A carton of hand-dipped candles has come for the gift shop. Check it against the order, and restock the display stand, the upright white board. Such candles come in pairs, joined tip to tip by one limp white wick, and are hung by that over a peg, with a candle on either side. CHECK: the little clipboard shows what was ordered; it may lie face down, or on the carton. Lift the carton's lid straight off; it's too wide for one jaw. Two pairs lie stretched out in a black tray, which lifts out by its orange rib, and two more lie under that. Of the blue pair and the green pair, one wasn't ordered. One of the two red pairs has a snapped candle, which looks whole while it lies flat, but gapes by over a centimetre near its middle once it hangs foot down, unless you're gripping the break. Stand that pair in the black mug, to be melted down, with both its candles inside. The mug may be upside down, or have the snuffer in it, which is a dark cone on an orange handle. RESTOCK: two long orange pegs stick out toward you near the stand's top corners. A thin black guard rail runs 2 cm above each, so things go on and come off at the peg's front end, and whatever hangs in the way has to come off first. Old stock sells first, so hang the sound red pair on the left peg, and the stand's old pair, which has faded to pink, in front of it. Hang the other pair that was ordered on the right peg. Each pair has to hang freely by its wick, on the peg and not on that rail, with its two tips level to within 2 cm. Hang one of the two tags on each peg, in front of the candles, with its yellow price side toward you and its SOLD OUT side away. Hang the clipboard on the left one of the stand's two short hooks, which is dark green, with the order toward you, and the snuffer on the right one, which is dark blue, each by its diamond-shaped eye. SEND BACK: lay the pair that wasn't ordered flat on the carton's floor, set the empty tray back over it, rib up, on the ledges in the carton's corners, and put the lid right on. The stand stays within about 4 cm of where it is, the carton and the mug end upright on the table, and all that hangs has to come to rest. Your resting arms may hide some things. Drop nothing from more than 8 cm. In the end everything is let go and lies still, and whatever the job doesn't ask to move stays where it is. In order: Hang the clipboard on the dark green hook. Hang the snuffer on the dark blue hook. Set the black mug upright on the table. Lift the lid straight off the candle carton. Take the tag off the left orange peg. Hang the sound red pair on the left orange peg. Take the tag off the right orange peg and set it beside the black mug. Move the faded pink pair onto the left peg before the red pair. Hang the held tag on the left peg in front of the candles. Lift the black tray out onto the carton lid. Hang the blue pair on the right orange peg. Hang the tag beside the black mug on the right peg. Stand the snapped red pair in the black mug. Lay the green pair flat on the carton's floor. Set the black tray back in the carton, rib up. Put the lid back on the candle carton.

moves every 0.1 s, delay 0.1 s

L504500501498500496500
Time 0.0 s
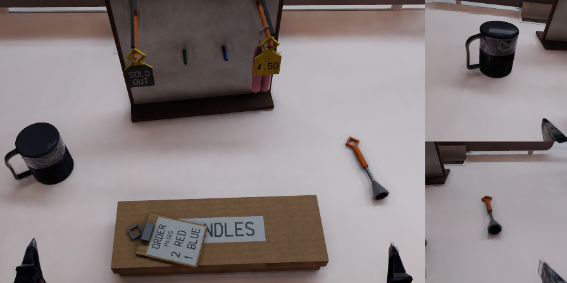C555 R573654310496525597600503504090 L419654314495528596599491507090

L508500501496501493500
L516497503492501486500
L522494504488501480500
L528496504482499473500
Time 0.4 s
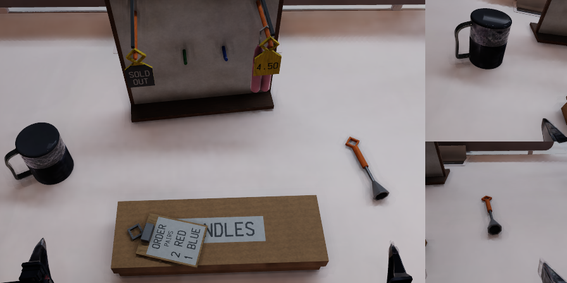C555 R573654310496525597600503504090 L423656314501537593598480507090

L532497504479498469500
L535499504475495469500
L537499504473494470500
L537499504472491473500
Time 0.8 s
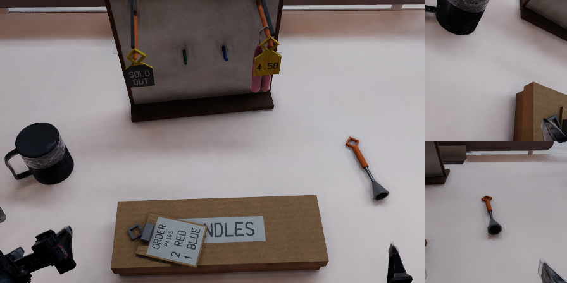C555 R573654310496525597600503504090 L435655317516559579585451519090

L537499503470489475500
L537499502468487478500
L537499501467485481500
L537500500466483485500
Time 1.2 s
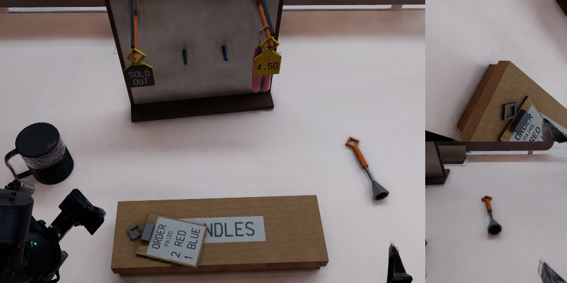C555 R573654310496525597600503504090 L447655319527577558567442547090

L537500499465482488500
L537500499465480492500
L536499498464479495500
L531499496468480499500
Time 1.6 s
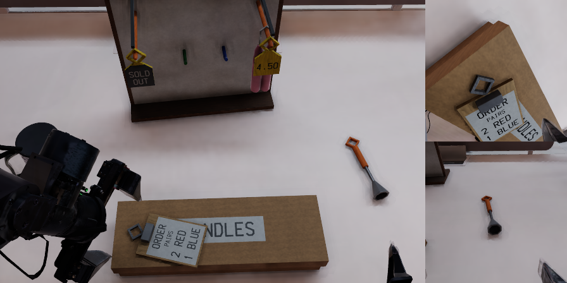C555 R573654310496525597600503504090 L461656321531591528545460580090

L527500495470481501500
L518499494478486502500
L512499494483490502500
L505498494490494502500
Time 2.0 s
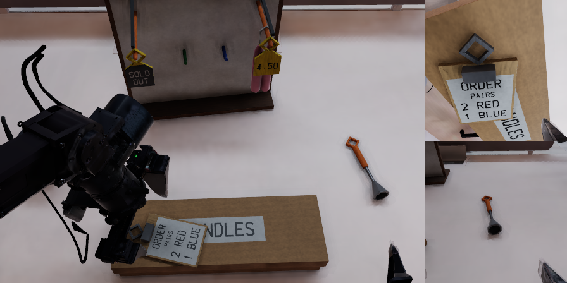C555 R573654310496525597600503504090 L473657322528596502525491596090

L501499495495497501500
L499498495
L499498497
L499498497
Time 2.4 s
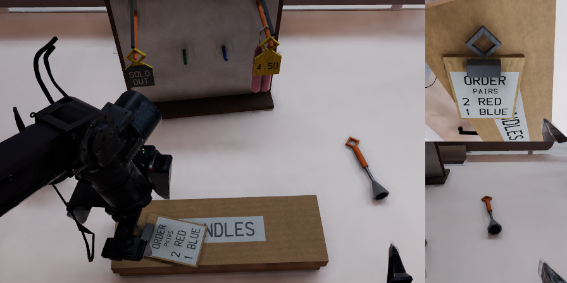C555 R573654310496525597600503504090 L474657322526596496521498598090

L499498497
L500498497
L500499498
hold
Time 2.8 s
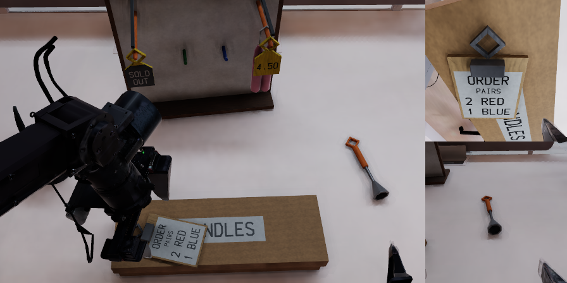C555 R573654310496525597600503504090 L474656321526596495520499598090

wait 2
L499503501
L499508502500501500500
L499514503500502500500
L499519504
L501520503
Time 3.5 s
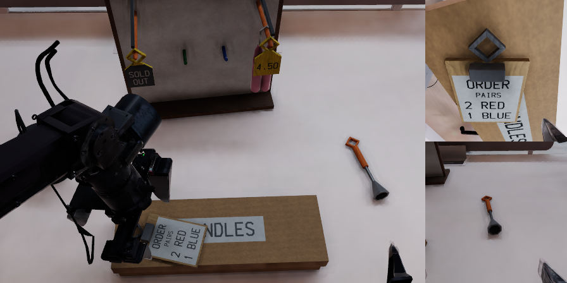C555 R573654310496525597600503504090 L474658321526596495521499598090

L503518502
L504516501
L504516500
L503512500
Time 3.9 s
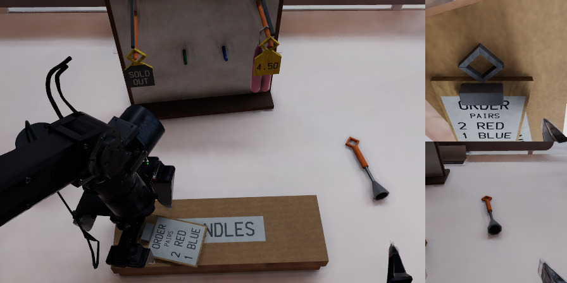C555 R573654310496525597600503504090 L474665321526596495522499598090

L502510501
L501506500
L500505500
L500503500
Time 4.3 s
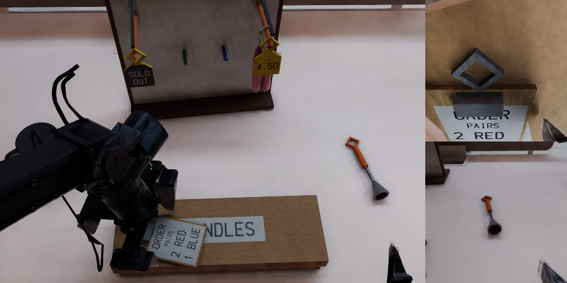C555 R573654310496525597600503504090 L475667321526596495522499598090

L500503500
L500503500
L500503500
L500503500
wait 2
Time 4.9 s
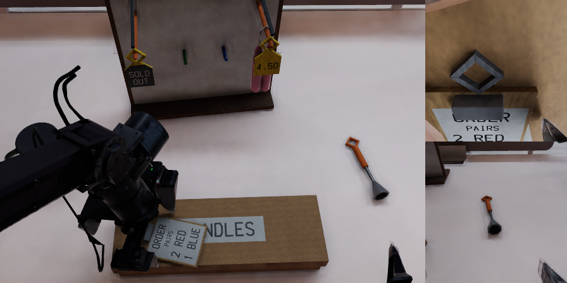C555 R573654310496525597600503504090 L475668321526596495522499598090

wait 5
L500501500
hold
hold
hold
hold
L500500500500500500460
L500500500500500500460
L500500500500500500460
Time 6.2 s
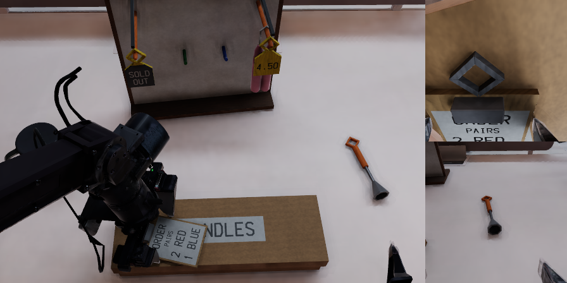C555 R573654310496525597600503504090 L475668321526596495522499598074

L500500500500500500460
L500500500500500500460
L500500500500500500460
L500495500
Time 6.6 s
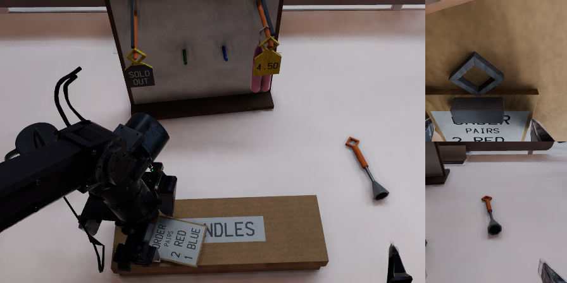C555 R573654310496525597600503504090 L475668321526596495522499598071

L500491500
L500478500
L500468500
L500467502503503500490
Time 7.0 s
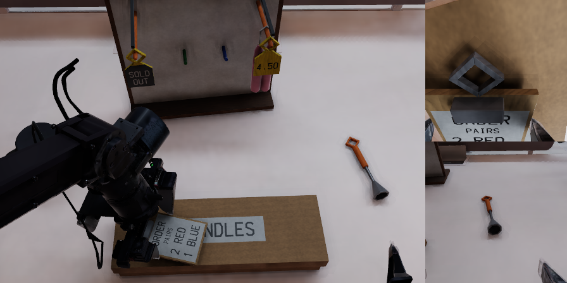C555 R573654310496525597600503504090 L475665322526596494522500598071

L499472504506505501490
L501482511512511503490
L502488519518515504490
L504490527524520505490
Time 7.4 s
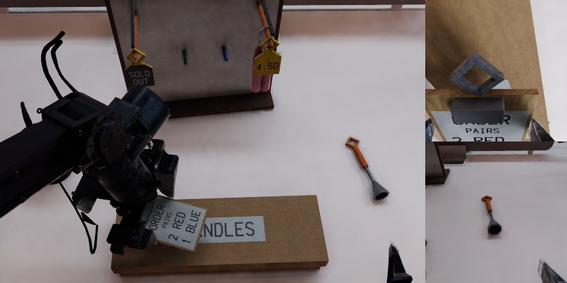C555 R573654310496525597600503504090 L476655325524597502530491595071

L505488533529523506490
L506488536531524509490
L506487538531523511490
L506487539532522513490
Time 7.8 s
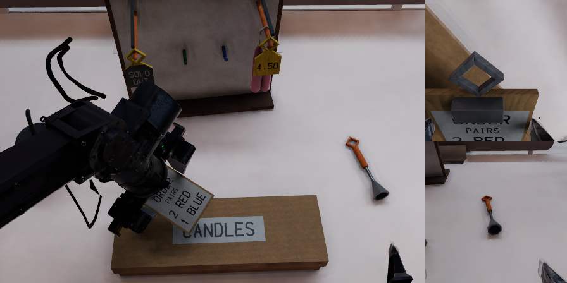C555 R573654310496525597600503504090 L478652336519594528556466576071

L505485540533521514490
L506487542533519516490
L506488544533517517490
L507492545533514520490
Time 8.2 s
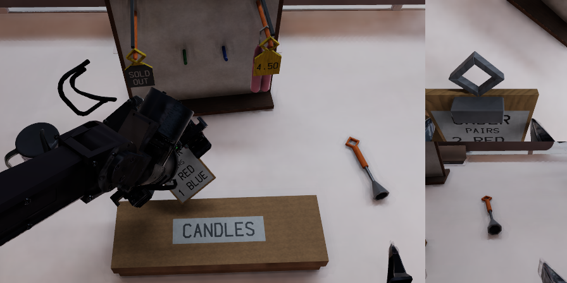C555 R573654310496525597600503504090 L481649349514581557579457543071

L507497545533512522490
L507498546532508524490
L507497548532505525490
L506496548530502524490
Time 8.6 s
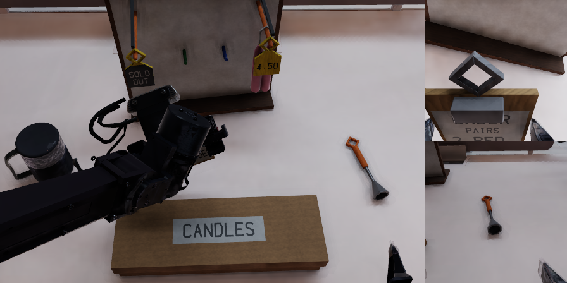C555 R573654310496525597600503504090 L483652361506562578593468518071

L505495547527500523490
L503491542521498518490
L501488538517497513490
L498487528511497507490
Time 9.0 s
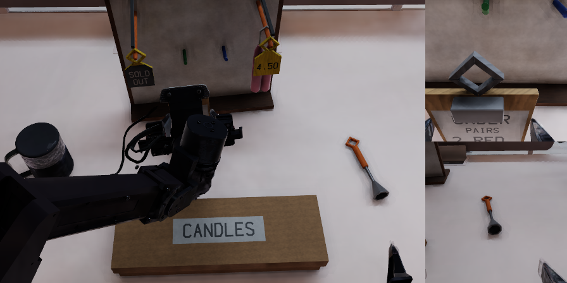C555 R573654310496525597600503504090 L487655378493534594599495509071

L497489518507498503490
L498489510504499500490
L499490506504499499490
L500491503503500499490
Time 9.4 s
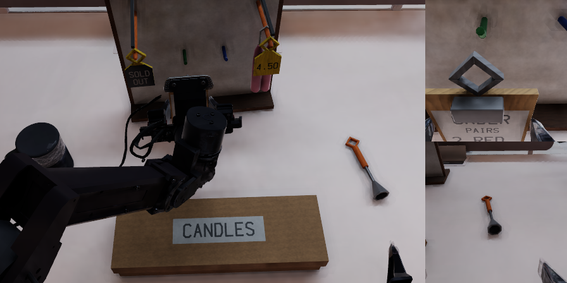C555 R573654310496525597600503504090 L486655384490529595599500511071

L500492503
L500492503
L500492502
L500493502
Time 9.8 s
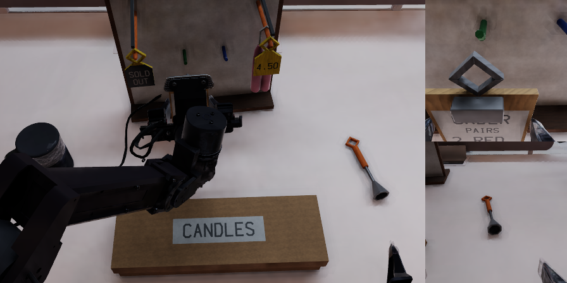C555 R573654310496525597600503504090 L486654384490528596599500510071

L500495501
L500496501
L500497501
L500498500
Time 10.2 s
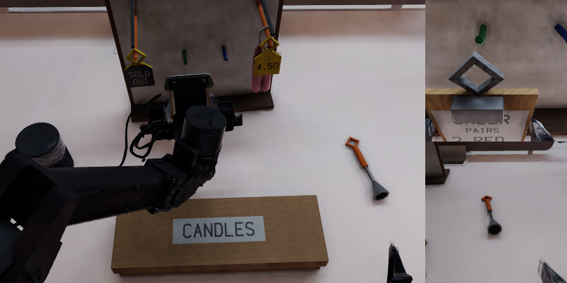C555 R573654310496525597600503504090 L487653384490527596599499510071

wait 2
L499499502
L499500504
L499499506
L498501508
L498504510
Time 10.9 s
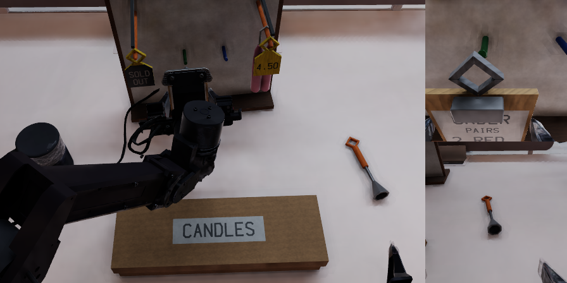C555 R573654310496525597600503504090 L486651386490525596599498511071

L498507510
L499508510
L500508510
L500509510
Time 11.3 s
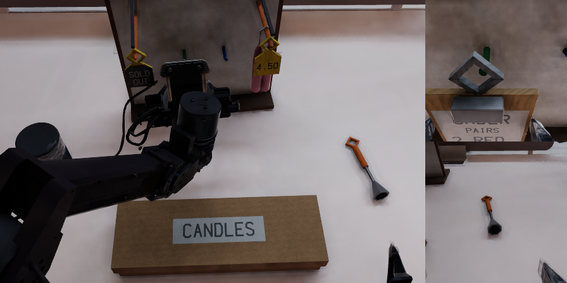C555 R573654310496525597600503504090 L485651390490525596599497511071

L500510509
L500512508
L499514510
L499514511498502501490
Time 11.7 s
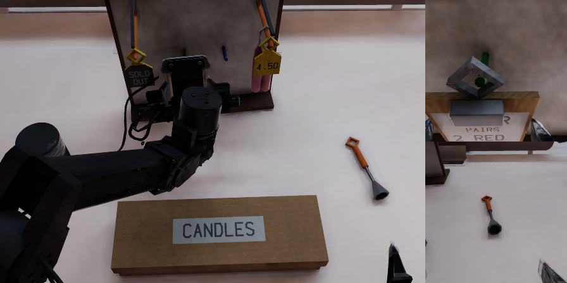C555 R573654310496525597600503504090 L485652393490525596599497511071

L498511510
L500508507
L500507506
L499507503
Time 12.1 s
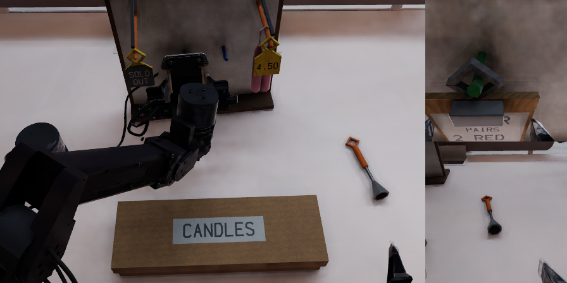C555 R573654310496525597600503504090 L485653397490525596599498511071

L500507501
L501507500
L501507500
L500507500
L500507499
